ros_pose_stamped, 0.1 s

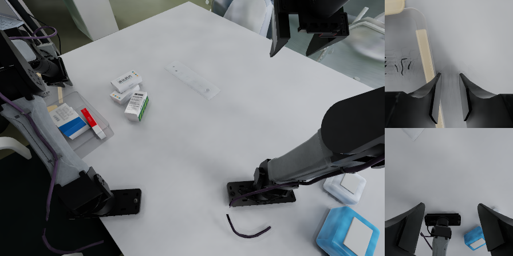R 271 -273 319, 46 -1 -89, -2 -100 0, 87. L 508 503 18, 58 13 -81, 24 -97 1, 28. Camera -83 -2 552, 52 -6 -85, -7 -100 3
right_pose: {position: {x: 0.2707, y: -0.2728, z: 0.3188}, orientation: {x: 0.972, y: -0.007, z: 0.235, w: 0.003}}
right_gripper: {position: 0.0869}
left_pose: {position: {x: 0.5076, y: 0.5028, z: 0.0179}, orientation: {x: -0.943, y: -0.118, z: -0.310, w: 0.032}}
left_gripper: {position: 0.0283}

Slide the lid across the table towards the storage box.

right_pose: {position: {x: 0.2706, y: -0.2728, z: 0.3189}, orientation: {x: 0.972, y: -0.007, z: 0.235, w: 0.003}}
right_gripper: {position: 0.0870}
left_pose: {position: {x: 0.4901, y: 0.5098, z: 0.0192}, orientation: {x: -0.949, y: -0.121, z: -0.288, w: 0.035}}
left_gripper: {position: 0.0292}
